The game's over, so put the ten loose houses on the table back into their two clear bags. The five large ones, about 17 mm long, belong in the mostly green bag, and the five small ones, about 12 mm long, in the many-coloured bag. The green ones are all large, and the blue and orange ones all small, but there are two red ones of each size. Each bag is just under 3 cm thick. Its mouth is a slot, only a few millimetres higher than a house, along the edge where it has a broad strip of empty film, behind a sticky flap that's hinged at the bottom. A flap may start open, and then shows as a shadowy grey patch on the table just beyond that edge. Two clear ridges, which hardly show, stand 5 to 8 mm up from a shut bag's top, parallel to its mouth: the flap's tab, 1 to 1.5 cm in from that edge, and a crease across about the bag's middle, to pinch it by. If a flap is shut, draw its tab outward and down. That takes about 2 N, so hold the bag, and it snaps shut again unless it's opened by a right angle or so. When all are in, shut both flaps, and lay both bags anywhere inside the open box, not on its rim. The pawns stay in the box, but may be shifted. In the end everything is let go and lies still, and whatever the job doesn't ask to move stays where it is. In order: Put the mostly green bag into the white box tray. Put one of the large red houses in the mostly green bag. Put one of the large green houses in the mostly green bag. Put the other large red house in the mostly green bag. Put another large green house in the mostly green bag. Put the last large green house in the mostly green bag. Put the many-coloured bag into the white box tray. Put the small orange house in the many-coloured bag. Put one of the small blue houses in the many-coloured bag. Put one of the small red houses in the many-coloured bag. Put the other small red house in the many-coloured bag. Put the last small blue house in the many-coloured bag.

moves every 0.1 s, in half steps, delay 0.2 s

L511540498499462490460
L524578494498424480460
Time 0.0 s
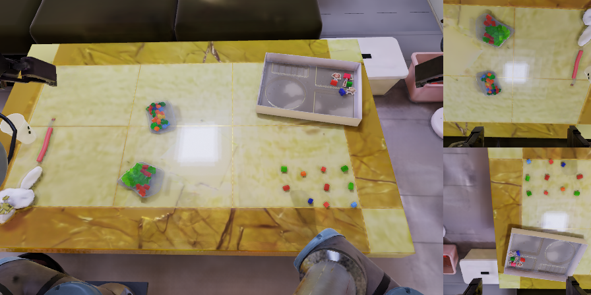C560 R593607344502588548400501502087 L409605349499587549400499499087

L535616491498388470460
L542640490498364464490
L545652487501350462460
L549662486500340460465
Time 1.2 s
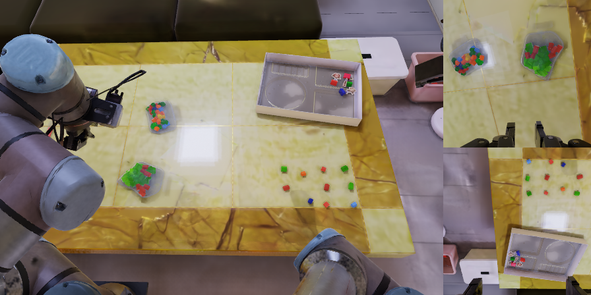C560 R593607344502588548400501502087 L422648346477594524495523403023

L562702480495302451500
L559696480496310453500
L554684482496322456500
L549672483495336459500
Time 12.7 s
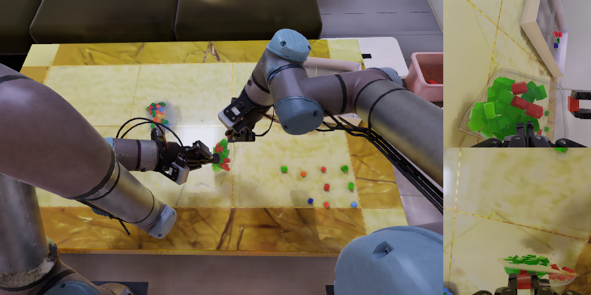C560 R499676358462592492522501403016 L491687349584550520549413511004

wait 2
R500498500500500500514
hold
R500498500500500500505
R500498500500500500505
R501496501500500500506
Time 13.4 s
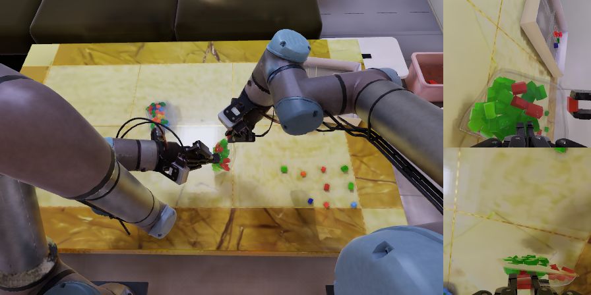C560 R499676358462592492522501403020 L491687349584550520549413511004

R501494501
R520462504
R535430506500500500505
R577434493
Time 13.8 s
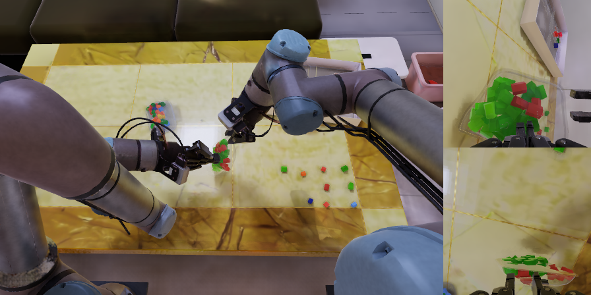C560 R500675358462592492522500403025 L491687349584550520549413511004

R612446479501498499500
R621490471509464492500
R618532465518430484500
R606566465525400477500
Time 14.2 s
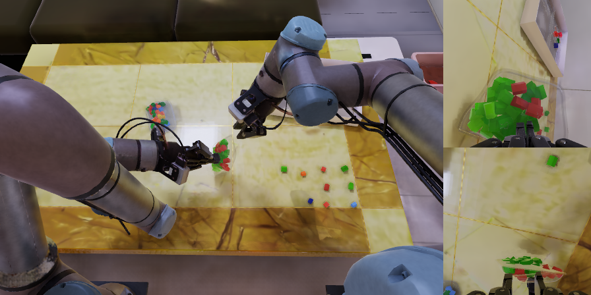C560 R509668357462592492523501403026 L491687349584550520549413511004

R595588469530380474500
R588600473533368471500
R584608477534364470500
R581610477533362468500
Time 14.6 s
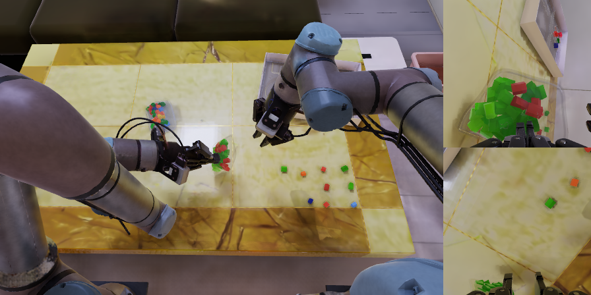C560 R522676353476596489561507421026 L491687349584550520549413511004

R579610478533360468500
R579608475527386473500
R579604475521410479500
R562578480512442487500
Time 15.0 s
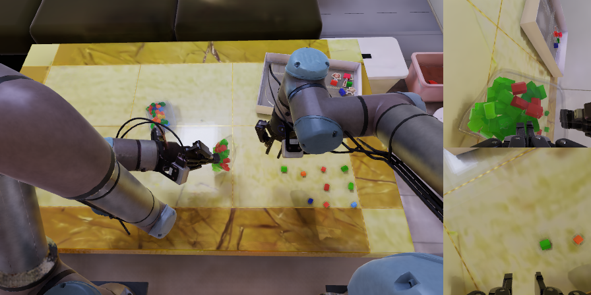C560 R531689351493600495595505468026 L491687349584550520549413511004

R543552486508466491500
R525530492504484496500
R512516495501492499500
R506508498
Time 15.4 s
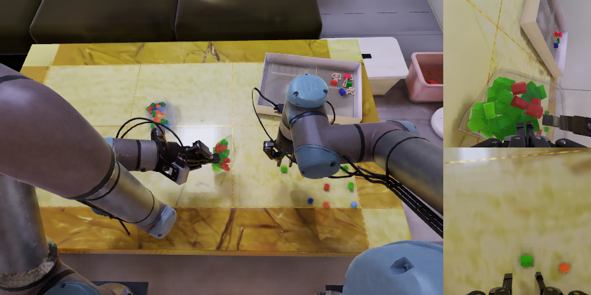C560 R538697348500600500600500491026 L491687349584550520549413511004

R503506497
R501504499
hold
hold
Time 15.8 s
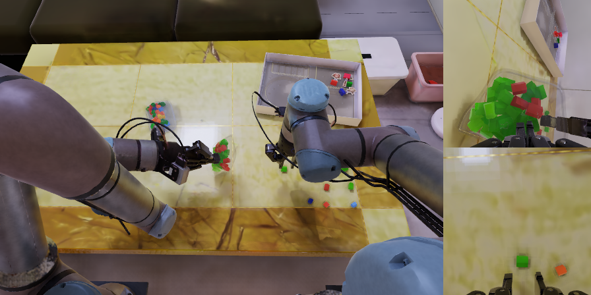C560 R539698348500600500600500493026 L491687349584550520549413511004

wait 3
R501522510500506500500
R500548521500512500500
R500562521501512499500
R500572518500510500500
R501562510500506500500
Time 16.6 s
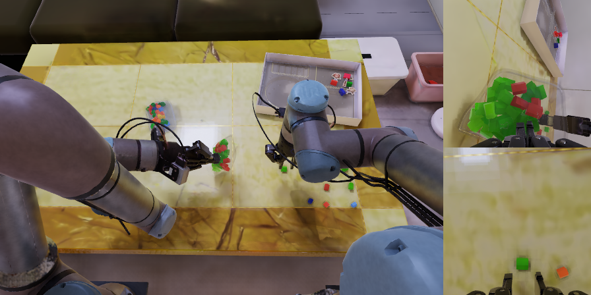C560 R539702350500600500600500490026 L491687349584550520549413511004

R501548504
R501532501
R500518500
R500510500500500500474
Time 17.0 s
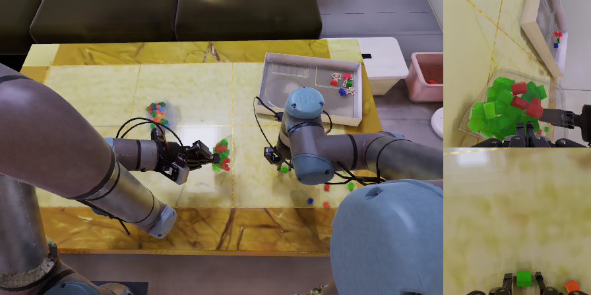C560 R539709351500600500599500488026 L491687349584550520549413511004

R500504500500500500474
R500502500500500500474
hold
R500502500500500500485
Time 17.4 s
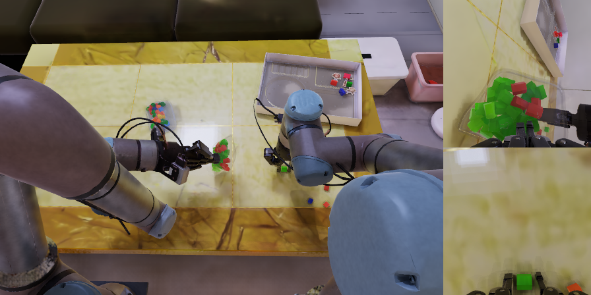C560 R539710351500600500599500488015 L491687349584550520549413511004

R500502500500500500485
R497468500500500500485
R494434500
R476398497493530507490
R457370500485562513490
R438354496476592521490
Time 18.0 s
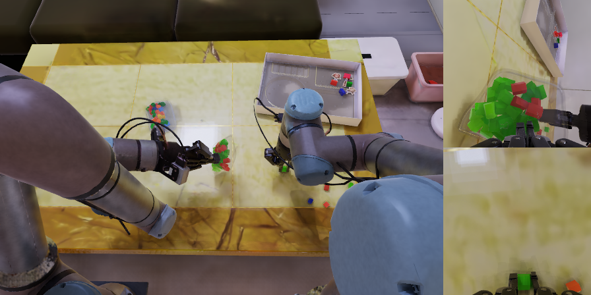C560 R539706351499600499599501487015 L491687349584550520549413511004

R424346495472612525490
R414340496467624529490
R409338497466630530490
R405340496466634530490
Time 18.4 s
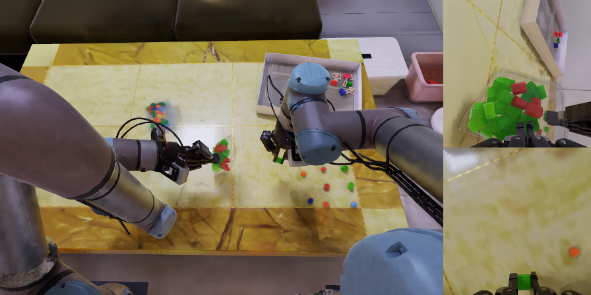C560 R531689350488599492586506450015 L491687349584550520549413511004

R404342497464634532490
R393368496470612526490
R385394497476590521490
R377436497484560515490
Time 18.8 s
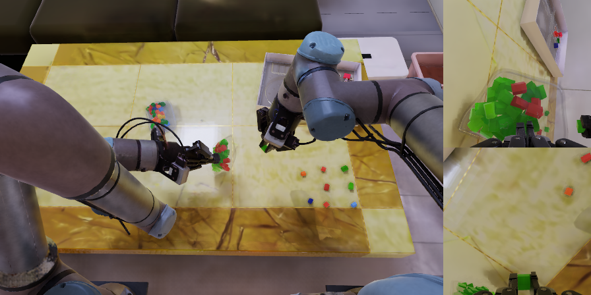C560 R519671350470595489546504411015 L491687349584550520549413511004

R371470496491536508490
R403508495496518504490
R436538497499508501490
R467558499
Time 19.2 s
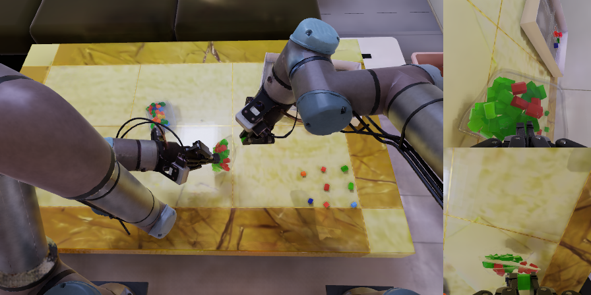C560 R505664349463592491523500403015 L491687349584550520549413511004

R490570498
R499564499
R501554499
R501536499
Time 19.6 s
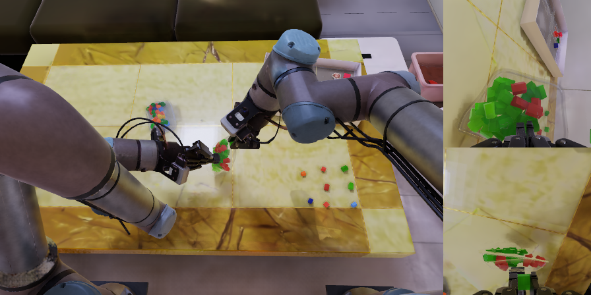C560 R501671349462592492522500402015 L491687349584550520549413511004

R501522499
R500512500
R500506500
hold
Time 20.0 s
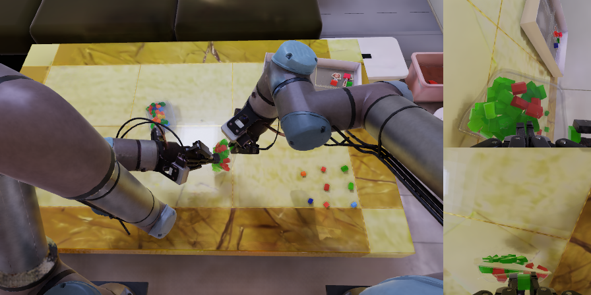C560 R501676349462592492522500402015 L491687349584550520549413511004

hold
hold
hold
hold
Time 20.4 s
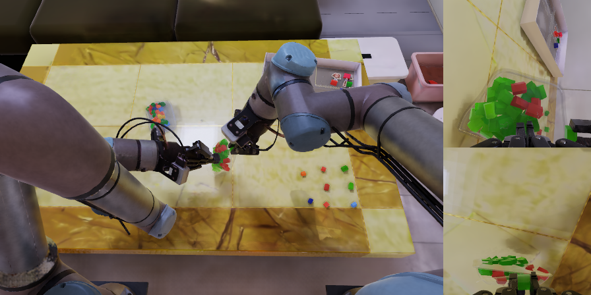C560 R501676349462592492522500402015 L491687349584550520549413511004

R500498500500500500514
hold
R500496500500500500505
R501496501501500501505
R501494501501500501506
